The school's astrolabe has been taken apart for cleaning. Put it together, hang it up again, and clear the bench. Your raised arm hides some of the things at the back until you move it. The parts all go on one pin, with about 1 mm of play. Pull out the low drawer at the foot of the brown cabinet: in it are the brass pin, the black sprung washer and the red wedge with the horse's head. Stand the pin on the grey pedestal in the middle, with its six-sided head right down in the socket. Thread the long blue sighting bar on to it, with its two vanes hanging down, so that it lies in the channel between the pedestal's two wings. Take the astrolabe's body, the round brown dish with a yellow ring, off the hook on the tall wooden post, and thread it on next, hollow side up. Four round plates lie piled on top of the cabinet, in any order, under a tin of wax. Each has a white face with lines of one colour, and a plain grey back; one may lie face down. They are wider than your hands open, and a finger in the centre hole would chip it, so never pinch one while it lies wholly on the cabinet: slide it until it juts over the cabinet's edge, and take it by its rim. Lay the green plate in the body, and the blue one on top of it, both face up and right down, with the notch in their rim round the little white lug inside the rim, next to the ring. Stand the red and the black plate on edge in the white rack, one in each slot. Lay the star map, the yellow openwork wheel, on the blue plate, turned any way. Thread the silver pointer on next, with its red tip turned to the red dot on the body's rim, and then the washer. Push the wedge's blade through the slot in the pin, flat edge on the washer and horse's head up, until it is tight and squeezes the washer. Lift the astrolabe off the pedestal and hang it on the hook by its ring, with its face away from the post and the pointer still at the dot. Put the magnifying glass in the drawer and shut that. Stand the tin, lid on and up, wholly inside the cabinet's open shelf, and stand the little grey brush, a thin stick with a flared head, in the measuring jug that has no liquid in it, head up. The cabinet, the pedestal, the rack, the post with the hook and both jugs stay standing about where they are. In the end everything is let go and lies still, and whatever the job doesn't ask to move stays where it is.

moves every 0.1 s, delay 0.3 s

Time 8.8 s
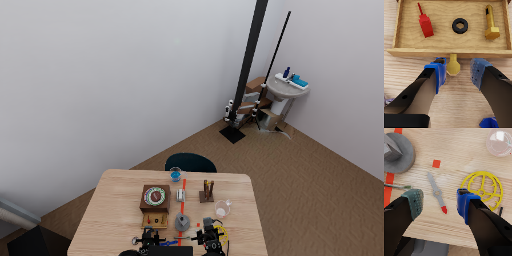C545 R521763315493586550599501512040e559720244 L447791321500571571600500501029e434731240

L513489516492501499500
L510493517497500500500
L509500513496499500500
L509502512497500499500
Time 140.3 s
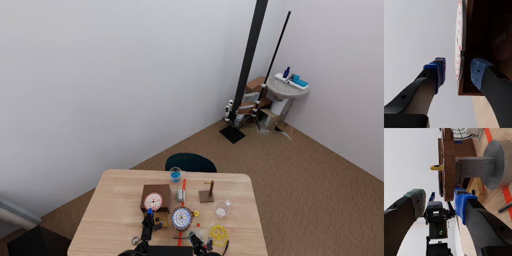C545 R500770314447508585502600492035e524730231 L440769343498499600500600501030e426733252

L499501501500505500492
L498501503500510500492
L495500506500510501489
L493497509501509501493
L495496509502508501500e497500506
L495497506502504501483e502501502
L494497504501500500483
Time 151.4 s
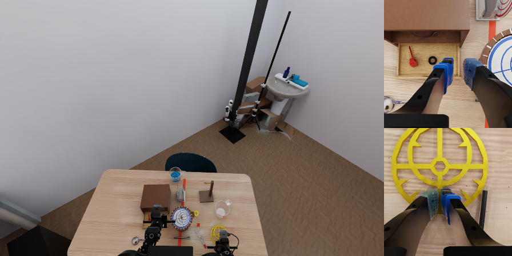C545 R546801309502587550600500496006e544729238 L461757332498576565600500502013e435737253

R498502496 L494500493e503497489
R498502496 L494500493
R498502496 L495499494
R498502496 L497500496
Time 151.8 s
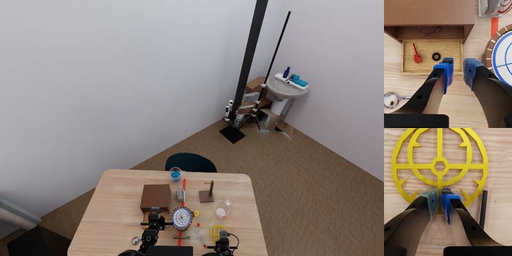C545 R546801309502587550600500496006e543729238 L458756329498576565600501502013e434735249

R498502496 L498500498
R498502497
R498502496
R498502497
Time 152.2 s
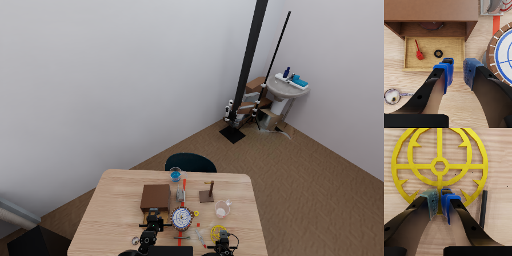C545 R546801309502587550600500496006e543729237 L457756327498576564600500503013e434734247

R498502496
R498502496
R498502496
R498502497
R498502497
R498502496
R498502496
R498502496
R498502496
R498502496
R498502497
R498502496
R496488497 L490505500
R495474497499499501495 L480510500
R490465502502496502495 L470516499
R486461509506494502495 L468519498
R483461510507493502495 L466519498
R490473508506495501495 L478513497
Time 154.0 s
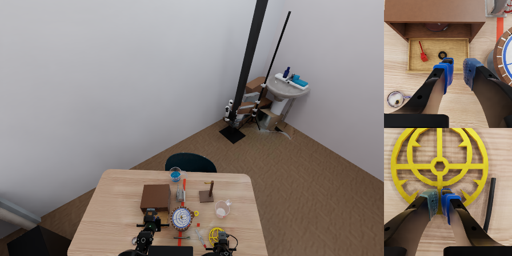C545 R543797306499589545600503497006e544727235 L452757328500575566600499502013e432733245

R489475511505495500495 L483510497
R483472514504495500495 L485510499
R477465520506494500495 L479511499
R484473517506495500495 L486508499
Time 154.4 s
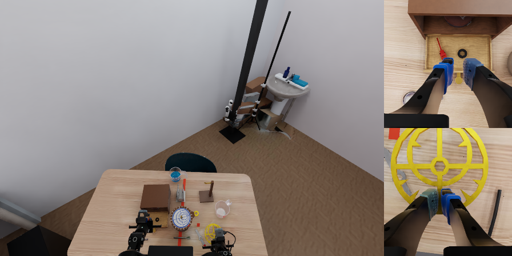C545 R536787307492587548600506504006e545724232 L442763328498576565600500503013e428730242

R484475518506496500495 L494504499
R480474519505496499495 L499502499
R473468524506496500495
R482474520506497500495
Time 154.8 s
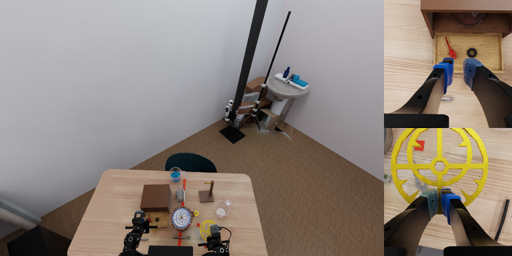C545 R529779310489587548599508510006e546724233 L437765328498576565600500503013e426729241

R480476519506498501495
R475477518505498501495
R467472521506497502495
R479477518506499502495
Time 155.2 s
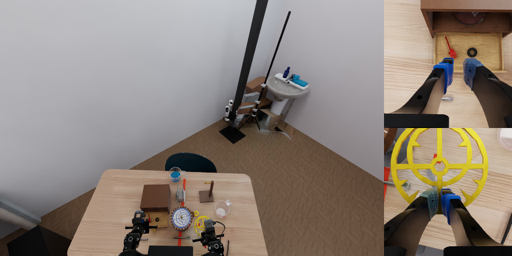C545 R521772315487587548599506515006e545727237 L437766327498576565600500503013e426729241

R477479517506499502495
R472482516504499500495
R462479517504497502495
R475481516505498502495
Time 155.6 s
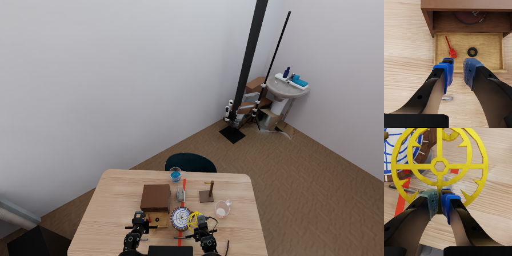C545 R511767319486587547598506517006e541733244 L437766327498576565600500503013e426729241

R477485516504499500495
R478490514503499497495
R473490514503498498495
R480491513503499499495
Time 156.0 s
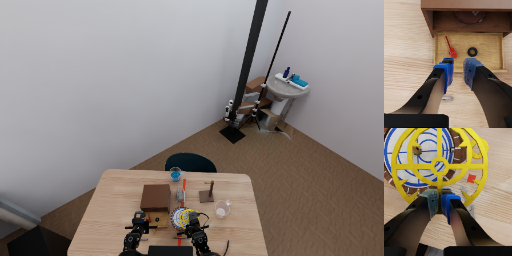C545 R501763321484587547598507521006e536737251 L437766327498576565600500503013e426729241

R483491512503500500495
R491496510503500499495
R495500508503500500495
R499503506503501500495
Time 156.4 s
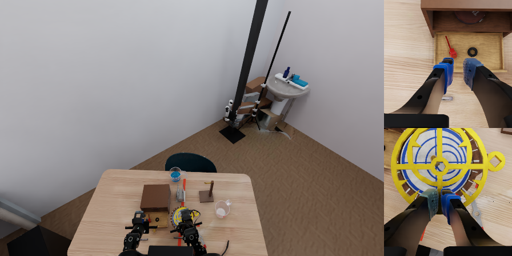C545 R492762324487588545597503523006e529740257 L437766327498576565600500503013e426729241

R499503506503501500495
R499503505
R500503504
R500502504e505499502
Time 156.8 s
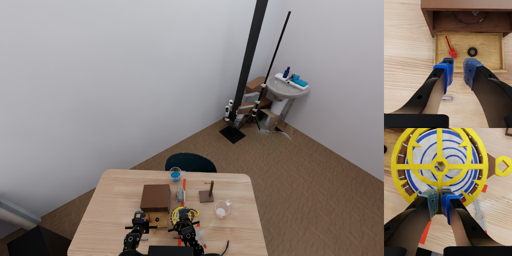C545 R490764325487588545597502524006e527741259 L437766327498576565600500503013e426729241

R501499504e505499503
R502497504
R504497505
R503497505
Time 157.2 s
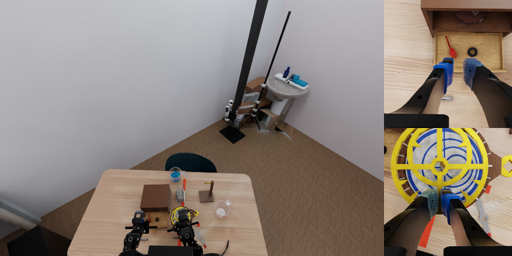C545 R488766325487588545597502523006e527741259 L437766327498576565600500503013e426729241

R504497505
R503497504
R501497503
R501498502
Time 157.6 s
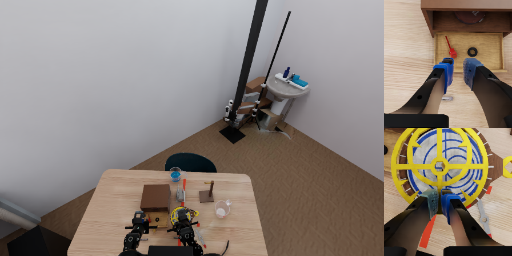C545 R488766325487588546597502524006e528741259 L437766327498576565600500503013e426729241

hold
hold
hold
hold
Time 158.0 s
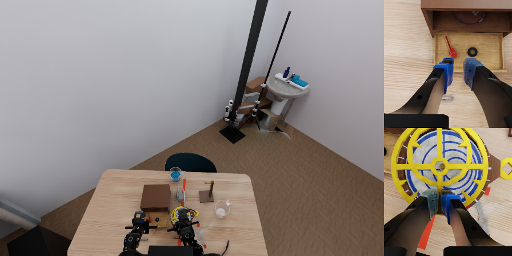C545 R489766326487588546597502523006e528740259 L437766327498576565600500503013e426729241

R500498500
R500496500
R501497501500500499495
R502499503500499498495
R501500502
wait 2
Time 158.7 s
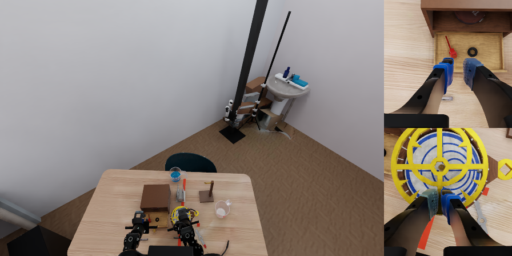C545 R489765326488588547597501523006e528741260 L437766327498576565600500503013e426729241

hold
R500502499
R501502499499500499495
R501502499
hold
R500502500
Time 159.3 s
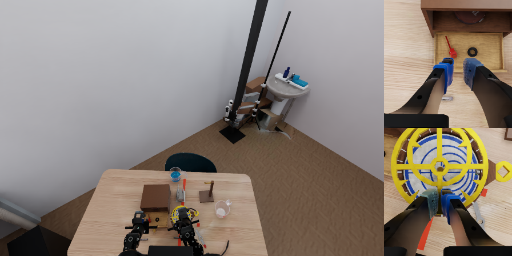C545 R489765327488588547597501523006e528741260 L437766327498576565600500503013e426729241

R500503500
R500504499
R500504499
R500505499
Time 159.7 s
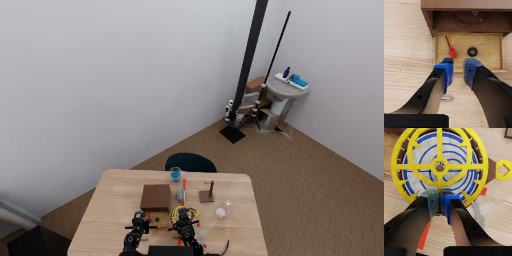C545 R490765326489588546597500523006e528741260 L437766327498576565600500503013e426729241

R500505499
R500504498
R500502499
hold
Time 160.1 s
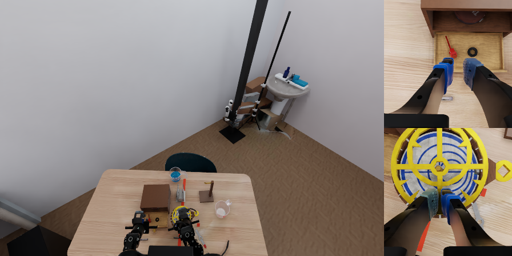C545 R490767327489588547597500523006e528741260 L437766327498576565600500503013e426729241

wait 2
R500503499
R499505500
R500508500
R500509500
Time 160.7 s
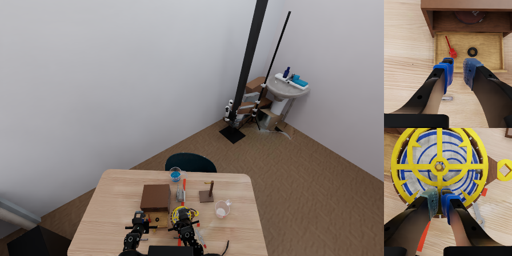C545 R490767327489588546597500523006e528740260 L437766327498576565600500503013e426729241

R500508499
R500507499
R500507500
R500508500
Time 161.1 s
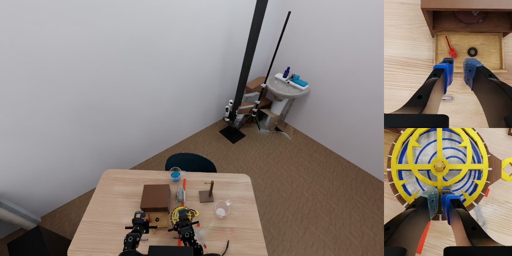C545 R490770327489588546597500524006e528740259 L437766327498576565600500503013e426729241

R500505500
hold
R500500500500500500514
R500500500500500500511
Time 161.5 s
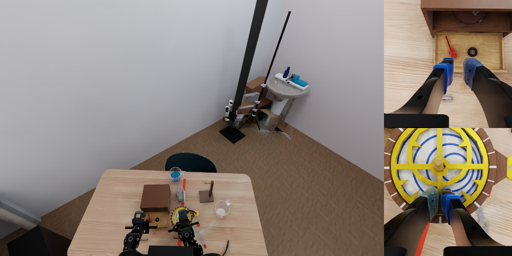C545 R489773327489588546597500524006e528740259 L437766327498576565600500503013e426729241

R500500500500500500508
hold
hold
hold
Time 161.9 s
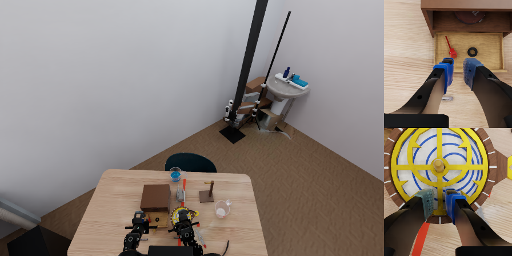C545 R489773327489588546597500524015e528740259 L437766327498576565600500503013e426729241

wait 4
R500486500
R501473499
R511476493502496502511
R521489485501492502511
R530502478498492499506
R530511477499493498500
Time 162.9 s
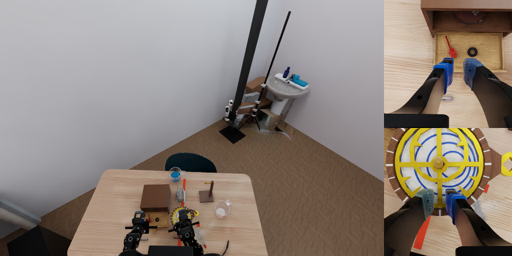C545 R490768325488589545597501524017e530740258 L437766327498576565600500503013e426729241

R529517477500493499500
R529522474498493498500
R521516481498495497500
R520517482499496498500
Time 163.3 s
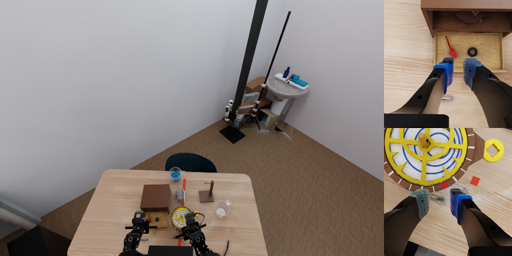C545 R499768319482588544594502534026e540736252 L437766327498576565600500503013e426729241

R521520482500496500500
R529527477498497498500
R520519482498498498500
R519519482498497498500
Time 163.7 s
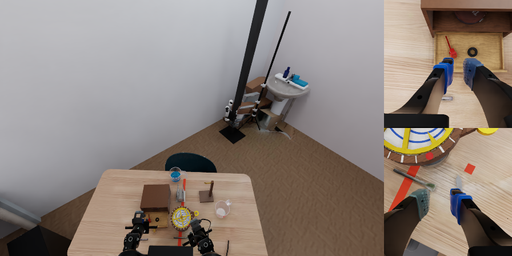C545 R508774313478587545591502541026e549728244 L437766327498576565600500503013e426729241

R518519484499496499500
R522522483498497498500
R517518486498497499500
R511512490
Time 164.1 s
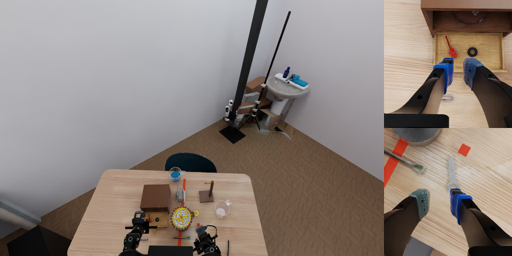C545 R514781308478587544590501544026e553723240 L437766327498576565600500503013e426729241

R509509493
R507508494499498500500
R507509494
R506508496
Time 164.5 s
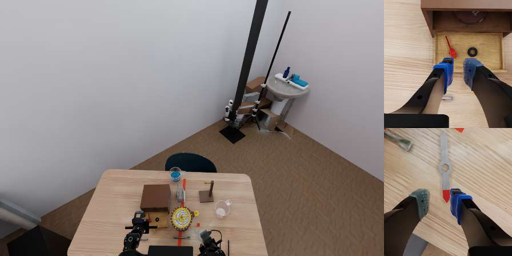C545 R520787304477588542589500546026e556720239 L437766327498576565600500503013e426729241

R505506496499498499500
R505506496
R504506497
R504506497
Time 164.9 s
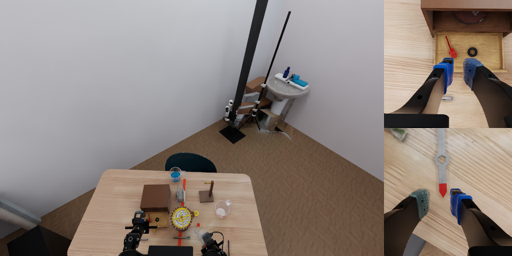C545 R523790302477588541588501548026e556719239 L437766327498576565600500503013e426729241

R502503498
hold
hold
hold
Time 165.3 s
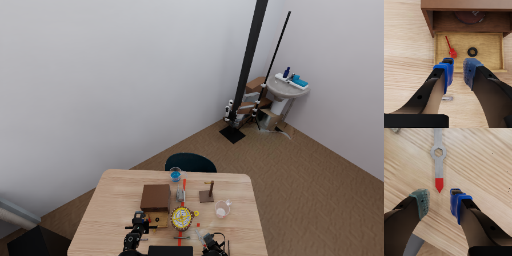C545 R525792301477588541588500548026e557719239 L437766327498576565600500503013e426729241

R495507504500498501500
R492512508
R494509510
R493507509
R495509506501500501500
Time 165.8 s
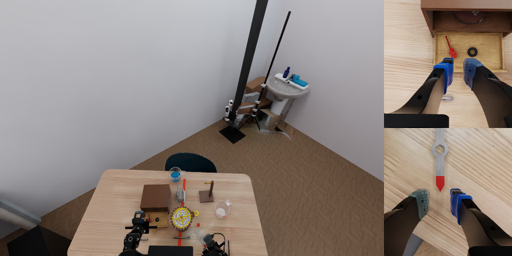C545 R524795301477589539586500551026e556720240 L437766327498576565600500503013e426729241

R494509505
R496506505
R496505504
R497506503
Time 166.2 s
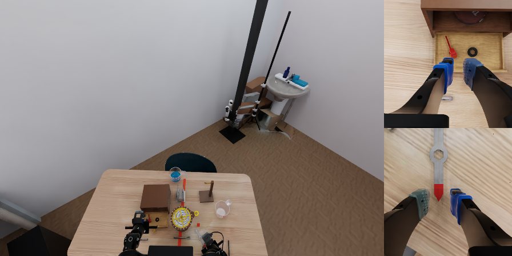C545 R523797303476589540586500551026e554723242 L437766327498576565600500503013e426729241

R496507502
R496507503
R496506502
R497503502
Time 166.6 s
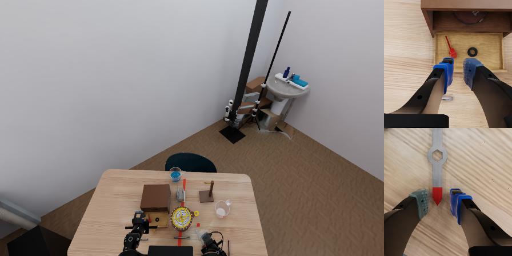C545 R523800304476589540586500551026e553725243 L437766327498576565600500503013e426729241

R498502500
R499502499499500501474
R499502498499500501474
R500502498499500500486
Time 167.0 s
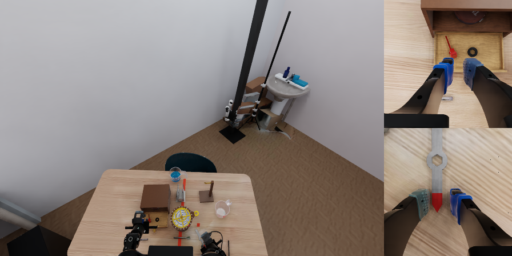C545 R522801305475588542586500551026e552726244 L437766327498576565600500503013e426729241

R499502498499500500490
R499502498499500500490
R499502498499500500490
R500502498
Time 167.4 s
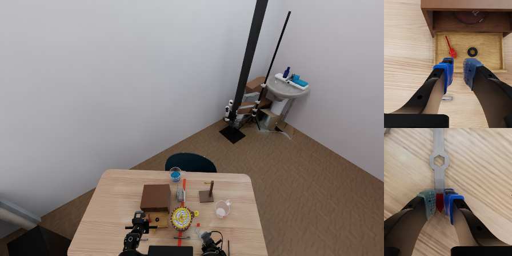C545 R522801306475587542586501551011e552726244 L437766327498576565600500503013e426729241

R500501498
R500501498
R500501498
R500501498
R500501498
R500501498
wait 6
R501488500 L504508502499499500523
R501474501 L508515503499498500523
R507467513503500502490 L513522505498496499513
R514465528507501502490 L515523507498495499500
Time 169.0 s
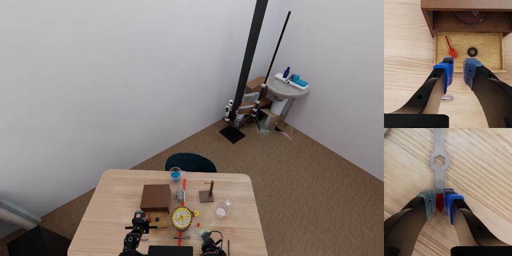C545 R521801305475588541586501551012e552726244 L437766327498577564600501503018e426729242

R518467533507501501490 L516524508498495499500
R510475525506500501490 L511514507500497498500
R509475527507500500490 L512514507499497498500
R509471531507500500490 L513519507499496499500
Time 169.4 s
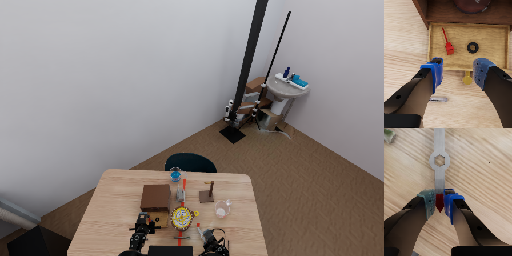C545 R525792308474588539587504549012e556722243 L440777328493579561600502508035e430732244

R512465539508501499490 L517524508498496499500
R508472531507500499490 L512516506499497499500
R499470529507499500490 L510510507500498499500
R493466529505499500490 L508510506500497500500
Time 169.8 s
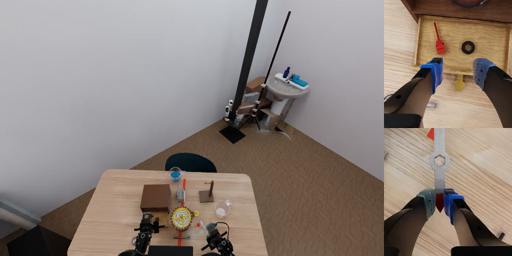C545 R529786314475588541588503548012e558721246 L444783330491581559599502512035e434735247

R490459534506499500490 L510513506499497499500
R494469528507499500490 L508507505e500502509
R484474521506497501490 L504501504e495501506
R472476514503496502490 L502498503
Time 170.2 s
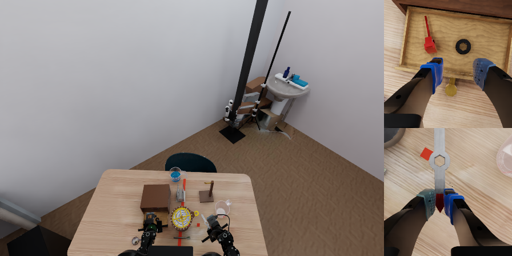C545 R529778322476588540588502548012e559722250 L447789331489582557599502516035e438736250

R462470516504494504490 L498498503
R473475515505496504490 L500498502
R472479512505495503490 L500498502
R467482507503493502490
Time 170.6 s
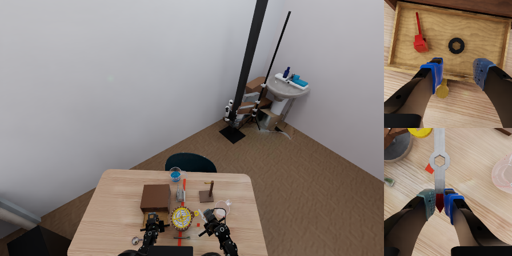C545 R523771326477589539586501551012e559724255 L449790332490582556599500517035e438737252

R457480507504491503490
R470482510505495503490
R471482509505494503490
R473484507505493501490
